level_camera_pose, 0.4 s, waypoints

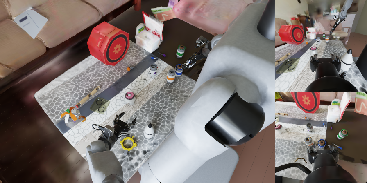R 321 881 846, -42 87 28, 55 0 83, 80. L -38 900 474, 47 37 80, 87 0 -50, 70. Camera 992, 0 82 58, 100 0 0
R580720462458587528555500583080 L491725368547537580587500450070

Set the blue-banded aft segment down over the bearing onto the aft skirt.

R574733466458587527555500583079
